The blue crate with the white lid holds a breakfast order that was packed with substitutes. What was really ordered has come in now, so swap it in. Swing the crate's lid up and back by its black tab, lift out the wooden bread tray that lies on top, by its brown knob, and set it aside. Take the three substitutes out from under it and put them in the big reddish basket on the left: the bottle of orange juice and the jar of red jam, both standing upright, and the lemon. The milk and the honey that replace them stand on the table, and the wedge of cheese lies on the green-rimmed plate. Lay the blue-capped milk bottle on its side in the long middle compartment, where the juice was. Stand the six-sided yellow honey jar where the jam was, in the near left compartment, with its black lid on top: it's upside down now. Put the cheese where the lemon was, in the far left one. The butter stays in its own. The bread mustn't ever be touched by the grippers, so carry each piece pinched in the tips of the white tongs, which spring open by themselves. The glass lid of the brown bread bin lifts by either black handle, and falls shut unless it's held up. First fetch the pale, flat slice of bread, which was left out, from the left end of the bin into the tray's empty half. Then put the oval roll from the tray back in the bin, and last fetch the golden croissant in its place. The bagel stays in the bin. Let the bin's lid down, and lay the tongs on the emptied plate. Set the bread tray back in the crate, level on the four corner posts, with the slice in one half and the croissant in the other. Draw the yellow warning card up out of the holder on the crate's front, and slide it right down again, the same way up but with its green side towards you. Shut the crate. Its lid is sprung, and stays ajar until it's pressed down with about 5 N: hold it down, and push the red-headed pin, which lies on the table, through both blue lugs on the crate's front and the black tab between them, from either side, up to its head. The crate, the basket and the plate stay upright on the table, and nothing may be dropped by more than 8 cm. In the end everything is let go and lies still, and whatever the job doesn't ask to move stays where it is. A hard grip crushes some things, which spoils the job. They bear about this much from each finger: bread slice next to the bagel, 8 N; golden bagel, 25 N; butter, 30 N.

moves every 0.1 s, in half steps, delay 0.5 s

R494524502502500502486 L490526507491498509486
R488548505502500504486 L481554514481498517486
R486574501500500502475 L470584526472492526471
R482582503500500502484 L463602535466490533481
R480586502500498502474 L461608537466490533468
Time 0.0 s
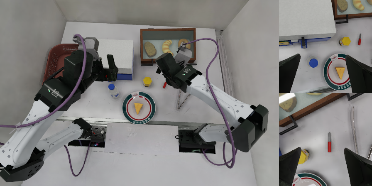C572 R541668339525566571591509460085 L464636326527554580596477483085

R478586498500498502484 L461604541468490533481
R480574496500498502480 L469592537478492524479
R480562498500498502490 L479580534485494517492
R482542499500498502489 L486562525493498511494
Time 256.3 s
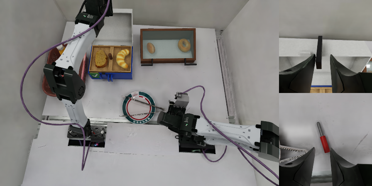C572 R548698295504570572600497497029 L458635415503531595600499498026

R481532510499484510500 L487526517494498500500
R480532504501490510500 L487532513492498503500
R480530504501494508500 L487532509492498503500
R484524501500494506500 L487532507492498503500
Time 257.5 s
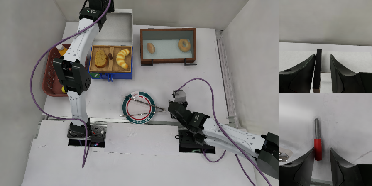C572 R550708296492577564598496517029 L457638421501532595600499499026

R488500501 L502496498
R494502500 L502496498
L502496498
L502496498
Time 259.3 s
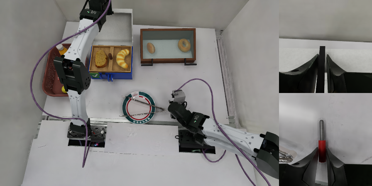C572 R548708296488576564598499520014 L456642422501536593600500499010

L499490462490498501500
L498484442486498499500
L492480426482498499500
R513486489493500492500 L493480412478498502500
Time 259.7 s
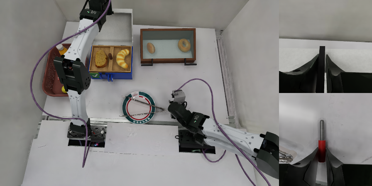C572 R548708296488576564598499520013 L456642422501536593600500499010

R527472480489500487500 L493484410478498500500
R521450484491500489500 L492488402476496500500
R508428495498498494500 L492492392476496500500
R491418509502494498500 L491498382474496500500
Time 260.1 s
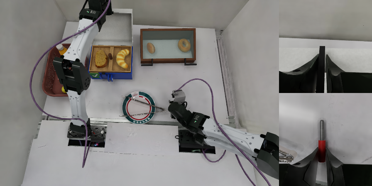C572 R548708296487576564598500520013 L456641419501538592600500499010

R481416515506488498500 L492504374472496500500
R468420527510480497500 L492514368470494500500
R456420533514474497500 L492522366470494500500
R445430542518466497500 L493534362470494500500
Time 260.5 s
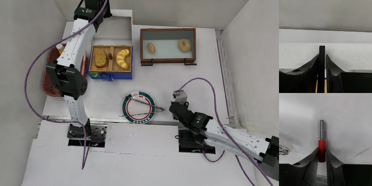C572 R551704294490578562598497520013 L456637408501545589600500499010

R436436549522462496500 L495542360470494498500
R428444554524458496500 L495556362472494498500
R420444560526456498500 L498564366476496498500
R415442563528456500500 L499572380478496498500
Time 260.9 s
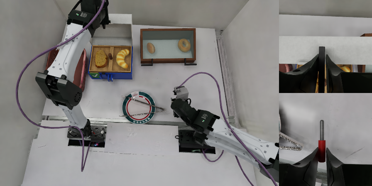C572 R547693297485575565596496526013 L456636391501554584600500499010

R415442565528456502500 L500576394480496498500
R415440565528456504500 L501572414484496497500
R415440565528456504500 L502572426486496497500
R415440565528454504500 L503576434486496497500
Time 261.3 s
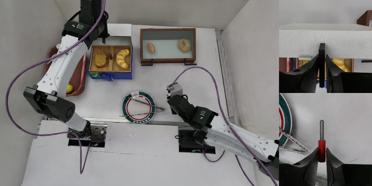C572 R541689302479573565589487543013 L455640372501562578600500499010

R413442563528454502500 L503582438486496497500
R413442563528454502500 L504588442484496497500
R412440561528454504500 L504592446482496497500
R414440561530454504500 L506592453482496497500
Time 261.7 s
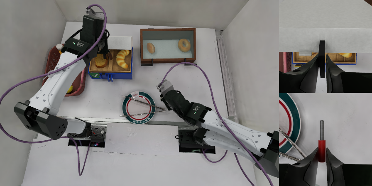C572 R533687309469570564576478561013 L455650358501567574600500499010

R415440563530454504500 L507592459484496497500
R413442563530456504500 L507594465484496497500
R411444563531456506500 L508594471486498497500
R408448559529458506500 L508588479488498497500
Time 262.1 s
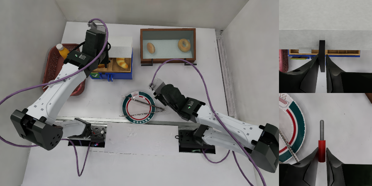C572 R524686315459568561561470573013 L455659350501570572600500499010

R408452557529458506500 L507582485490498497500
R406460555529462508500 L507574491492498497500
R408466553527464508500 L508572495494498496500
R412474549527466508500 L505576492492498499500
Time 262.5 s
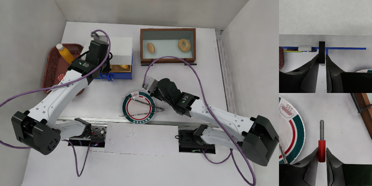C572 R517684320452565558546462580014 L455668345501574568600500499010

R411476545525468510500 L503580486488496501500
R411480541525470510500 L503566490490496501500
R411484539523472510500 L501550492490496501500
R411488537523472510500 L502536494492498501517
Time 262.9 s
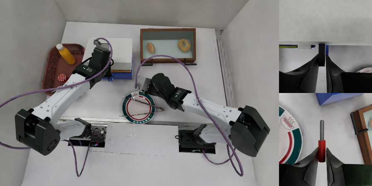C572 R508686326444564553530455584014 L455677342501576565600500499010

R408490533521472510500 L502532496494498500517
R406490529519474511500 L492520450478500506514
R406490525517476511500 L478508401463502511500
R404484524515480511500 L462474395445508510489
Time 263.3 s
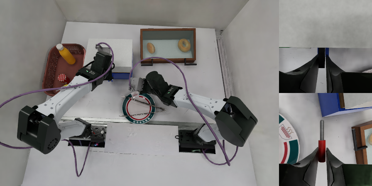C572 R501691330440563549517450585014 L455682341501577563600500499010

R405482521513484511500 L451430410436510507494
R407474521511488513500 L442406470440508501488
R411470519509492513500 L426418506438506503490
R421468516509494513500 L420476534436506505494
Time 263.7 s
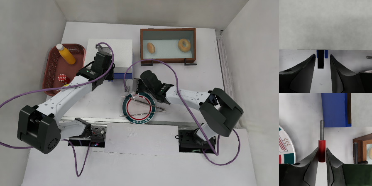C572 R494697333437563545507447584014 L455683338501579561600500498026

R431466515507496513500 L422512550436506507495
R443470512507498512500 L436538555450504504495
R451472512507498512500 L446546556462502503495
R459474509505498510500 L468550531476502502500
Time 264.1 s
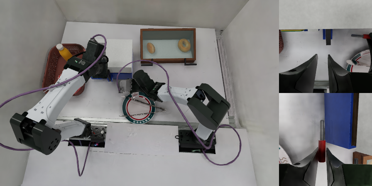C572 R485699335435563543502445584014 L449665338503588547600498498010

R464474507505498510500 L483546511486502501500
R467472509505500510500 L493548487488502499500
R468472506505500510500 L494552476486502499500
R468472506505500510500 L494546472484502499500
